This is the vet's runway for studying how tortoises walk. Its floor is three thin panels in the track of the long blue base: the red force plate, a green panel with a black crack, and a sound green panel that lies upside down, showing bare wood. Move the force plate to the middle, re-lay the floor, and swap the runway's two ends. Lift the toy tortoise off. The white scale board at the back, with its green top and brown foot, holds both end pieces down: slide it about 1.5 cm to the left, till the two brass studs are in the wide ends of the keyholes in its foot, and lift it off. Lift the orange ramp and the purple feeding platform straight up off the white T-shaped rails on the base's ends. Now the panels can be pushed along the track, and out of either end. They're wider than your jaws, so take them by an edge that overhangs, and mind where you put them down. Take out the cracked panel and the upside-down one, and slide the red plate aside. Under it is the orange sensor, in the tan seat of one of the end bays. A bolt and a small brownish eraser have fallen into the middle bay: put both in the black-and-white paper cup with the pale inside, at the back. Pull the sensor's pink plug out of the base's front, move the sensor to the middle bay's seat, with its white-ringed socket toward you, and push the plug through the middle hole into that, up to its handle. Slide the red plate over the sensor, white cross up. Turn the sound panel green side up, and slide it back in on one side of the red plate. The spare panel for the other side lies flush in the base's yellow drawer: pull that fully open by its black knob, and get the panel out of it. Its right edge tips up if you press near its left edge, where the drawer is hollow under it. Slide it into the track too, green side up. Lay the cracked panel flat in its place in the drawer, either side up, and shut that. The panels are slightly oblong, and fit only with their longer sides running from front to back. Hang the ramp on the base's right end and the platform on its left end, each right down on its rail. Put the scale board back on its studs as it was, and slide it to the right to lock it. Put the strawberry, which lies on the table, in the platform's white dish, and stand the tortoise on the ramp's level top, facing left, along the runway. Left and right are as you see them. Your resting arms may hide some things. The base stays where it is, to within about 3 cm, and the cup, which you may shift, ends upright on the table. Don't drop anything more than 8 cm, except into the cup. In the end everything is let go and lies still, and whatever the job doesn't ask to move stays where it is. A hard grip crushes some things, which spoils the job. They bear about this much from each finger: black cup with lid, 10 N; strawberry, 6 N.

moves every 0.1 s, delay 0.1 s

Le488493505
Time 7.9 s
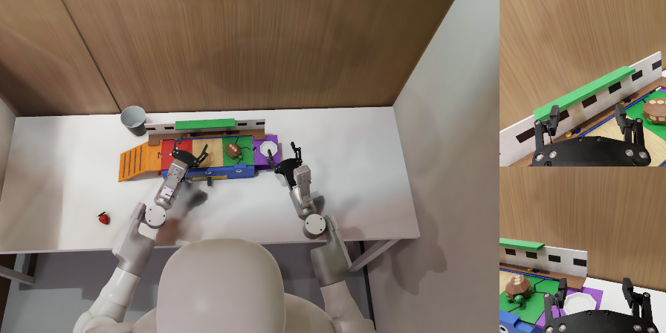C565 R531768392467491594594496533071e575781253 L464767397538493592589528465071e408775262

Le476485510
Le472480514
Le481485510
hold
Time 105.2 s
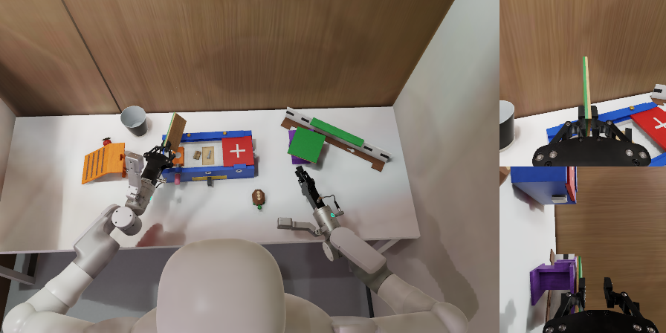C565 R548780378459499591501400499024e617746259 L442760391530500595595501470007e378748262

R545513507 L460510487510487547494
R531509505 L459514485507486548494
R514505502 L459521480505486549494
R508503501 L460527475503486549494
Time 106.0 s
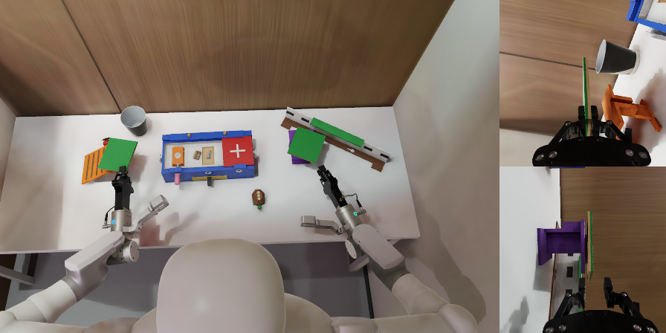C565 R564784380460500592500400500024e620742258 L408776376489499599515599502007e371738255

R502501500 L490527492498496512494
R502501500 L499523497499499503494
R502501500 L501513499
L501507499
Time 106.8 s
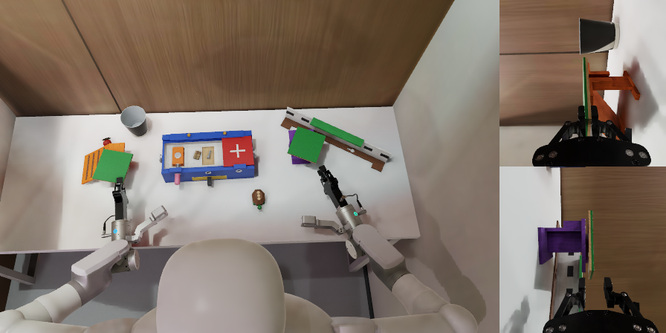C565 R564784380460500592500400500024e620742258 L403786373484500599500600500007e373741256

L502501500
L502501500
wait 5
Le497490511
Le496480522
Le497481520
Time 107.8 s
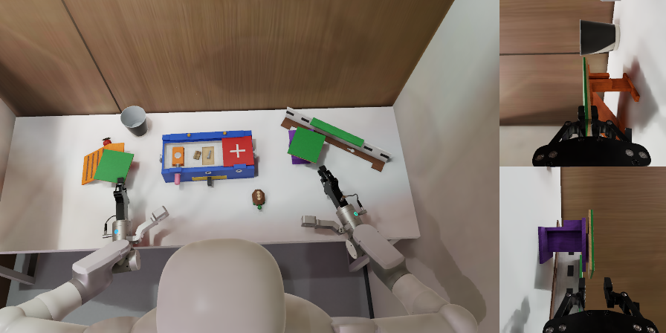C565 R564784380460500592500400500024e620742258 L404786373484499599500600501007e372740258

hold
hold
hold
hold
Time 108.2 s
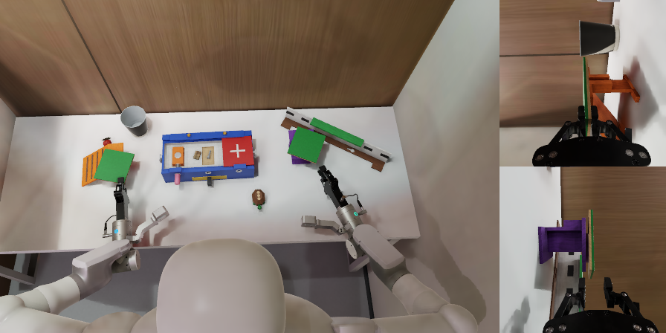C565 R564784380460500592500400500024e620742258 L404786373485499599499600501007e372736263

hold
L499500499500500500518
L499500499500500500518
L500500500500500500514
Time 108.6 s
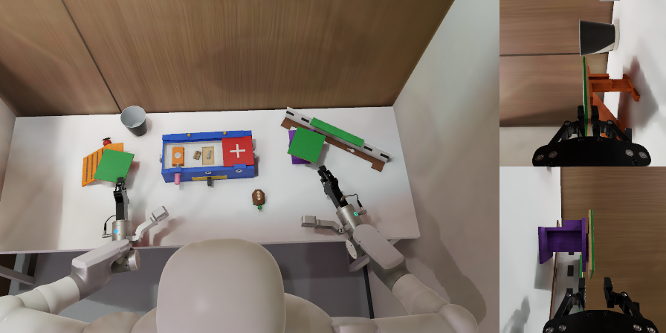C565 R564784380460500592500400500024e620742258 L404786373485500599499600500015e372736262

hold
hold
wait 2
L501499494
L502499489
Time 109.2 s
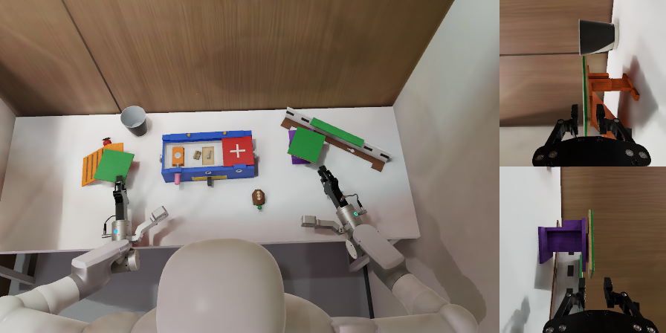C565 R564784380460500592500400500024e620742258 L404786373485500599499600500023e371735262

L509499479499502495500
L517498473498505490500
L535496478493511477511
L548494485489515466511
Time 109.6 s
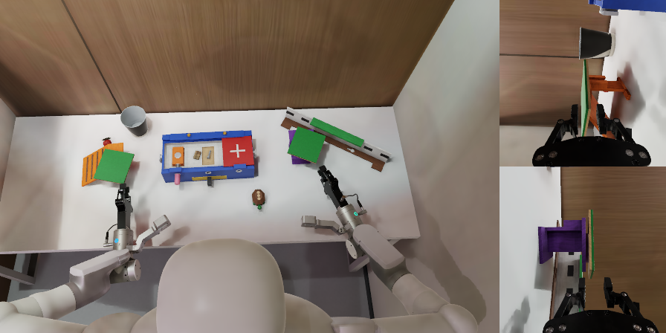C565 R564784380460500592500400500024e620742258 L410786365491505599512599497025e370732258

L555487498487515462507
L556487508484514462500
L556483518482512463500
L555483523480510466500
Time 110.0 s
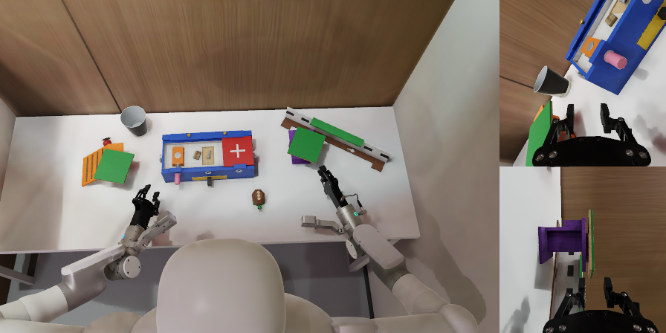C565 R564784380460500592500400500024e620742258 L433785364519526594559574467033e368727257

L554482531478508470500
L552484537477506473500
L547483544479503477500
L545485546478502481500
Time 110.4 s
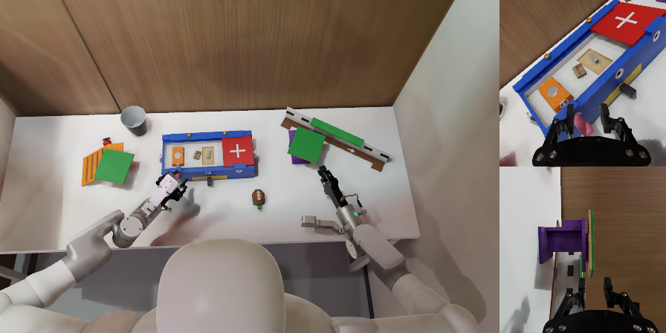C565 R564784380460500592500400500024e620742258 L454782375544544578577527442033e372731267

L532487536484501487500
L521488526491500492500
L508496513496500497500
L503496506
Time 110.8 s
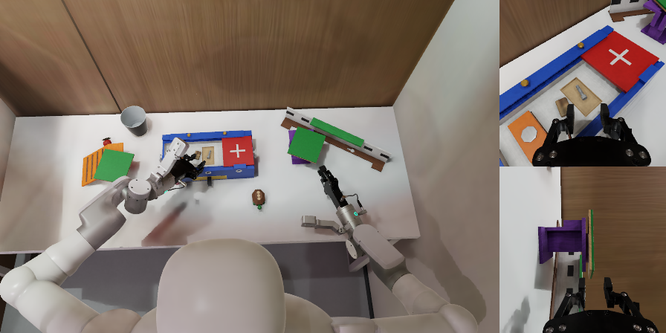C565 R564784380460500592500400500024e620742258 L466779387553552567578500438033e379735281

L499498502
hold
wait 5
L497502504500497500500
L494504507500493500500
